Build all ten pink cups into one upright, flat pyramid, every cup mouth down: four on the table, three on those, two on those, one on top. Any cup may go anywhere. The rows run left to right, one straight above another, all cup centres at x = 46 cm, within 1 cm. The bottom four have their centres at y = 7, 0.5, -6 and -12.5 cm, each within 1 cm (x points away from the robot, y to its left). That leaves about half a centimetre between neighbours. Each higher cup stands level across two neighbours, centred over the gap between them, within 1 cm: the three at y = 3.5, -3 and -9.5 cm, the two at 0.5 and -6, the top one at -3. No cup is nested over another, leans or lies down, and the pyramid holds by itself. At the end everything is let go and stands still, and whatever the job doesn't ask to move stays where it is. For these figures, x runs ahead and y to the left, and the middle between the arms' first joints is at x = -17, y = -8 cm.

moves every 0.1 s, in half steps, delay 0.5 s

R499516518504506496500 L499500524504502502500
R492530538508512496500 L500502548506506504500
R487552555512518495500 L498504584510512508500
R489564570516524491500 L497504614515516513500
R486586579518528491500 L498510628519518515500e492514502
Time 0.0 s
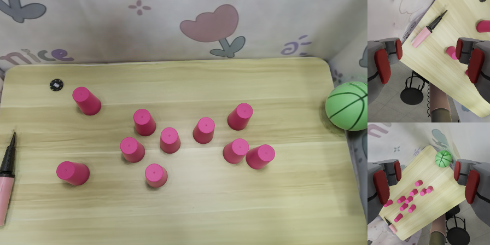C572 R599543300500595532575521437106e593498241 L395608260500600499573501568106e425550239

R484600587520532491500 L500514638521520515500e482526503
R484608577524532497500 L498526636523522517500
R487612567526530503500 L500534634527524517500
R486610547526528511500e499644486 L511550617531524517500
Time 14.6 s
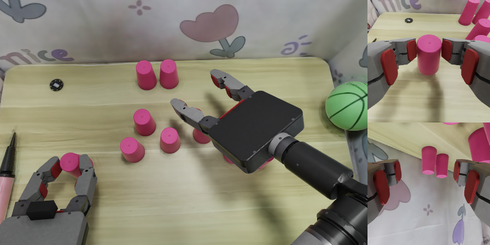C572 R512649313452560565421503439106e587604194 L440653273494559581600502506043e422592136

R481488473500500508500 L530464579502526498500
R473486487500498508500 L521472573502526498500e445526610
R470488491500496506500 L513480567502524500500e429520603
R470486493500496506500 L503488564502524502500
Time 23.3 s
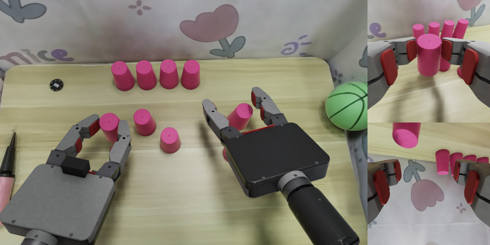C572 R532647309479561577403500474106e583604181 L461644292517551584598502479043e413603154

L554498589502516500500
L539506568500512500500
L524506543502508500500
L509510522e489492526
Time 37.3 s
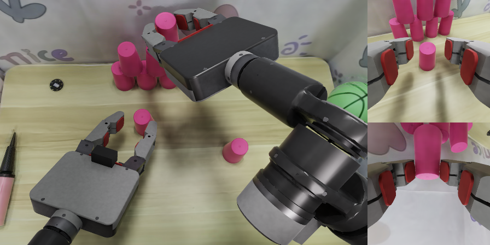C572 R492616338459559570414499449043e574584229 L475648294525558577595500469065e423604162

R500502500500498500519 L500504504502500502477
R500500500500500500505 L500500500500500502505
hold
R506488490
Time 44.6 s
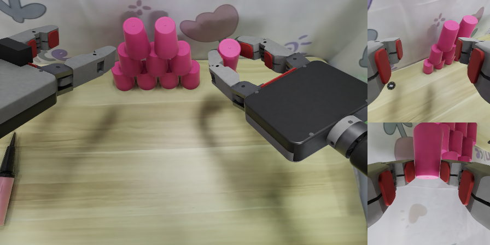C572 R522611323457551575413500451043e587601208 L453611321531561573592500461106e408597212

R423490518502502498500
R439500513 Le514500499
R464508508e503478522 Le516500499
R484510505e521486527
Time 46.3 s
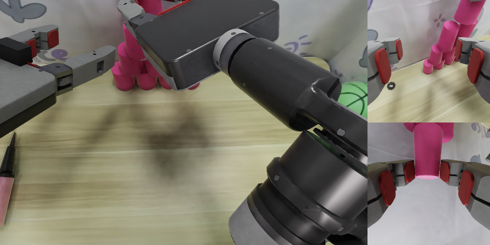C572 R485596337457551574414500449043e571578233 L453611321531561573592500461106e410597212

R500504500500500500519
R500502500500500500519
R500500500500500500505
hold
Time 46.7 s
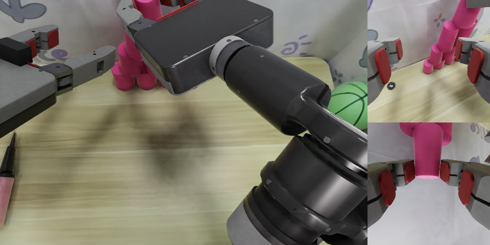C572 R484598337456551574414500449043e572578233 L453611321531561573592500461106e410597212

R509486488500500500540
R517472475500500500540
R538470468494498498519
R560470467490498496507
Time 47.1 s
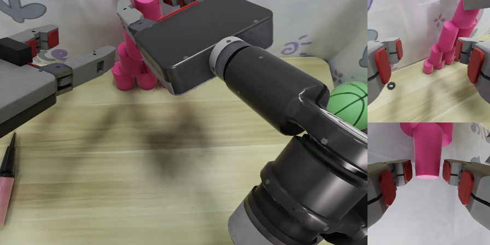C572 R484598337456550574414500449061e573578234 L453611321531561573592500461106e410597212

R592482468488500493500
R618492467488502493500
R613496471492504496500
R597496472494504498500
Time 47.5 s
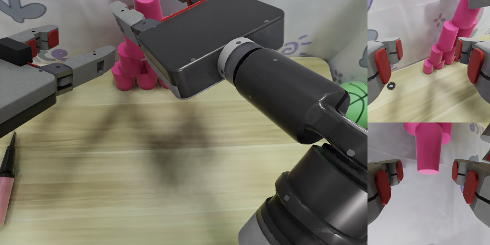C572 R486595335456550575414500449099e574579234 L453611321531561573592500461106e410597212

R569498479
R543498490498500498500
R520500495
R504500498
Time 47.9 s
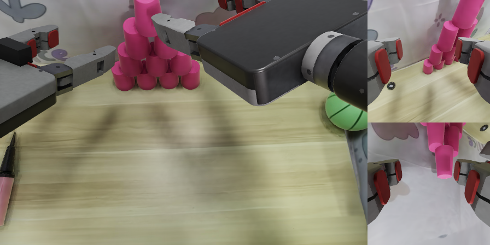C572 R508591327459559570414500449106e580579236 L453611321531561573592500461106e410597212

hold
hold
hold
hold
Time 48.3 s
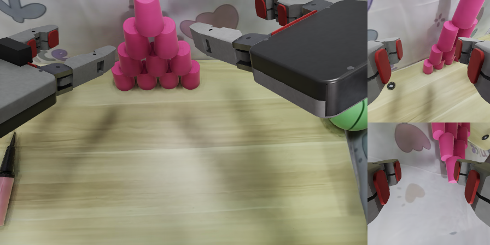C572 R521592323461562568413500450106e585581237 L453611321531561573592500461106e410597212

hold
hold
hold
hold
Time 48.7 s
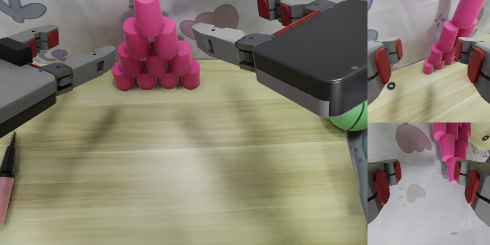C572 R522592323461562568413500451106e585581237 L453611321531561573592500461106e410597212

hold
hold
hold
hold
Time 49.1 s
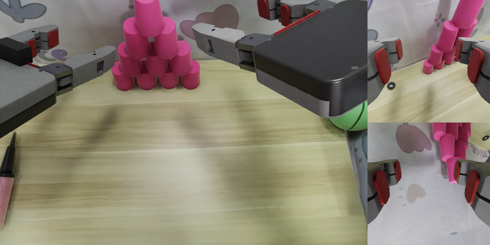C572 R522592323461562568413500451106e585581237 L453611321531561573592500461106e410597212

hold
hold
hold
hold
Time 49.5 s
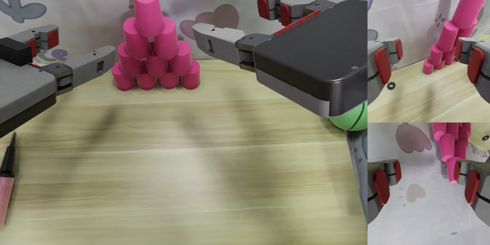C572 R522592323461562568413500451106e585581237 L453611321531561573592500461106e410597212

done
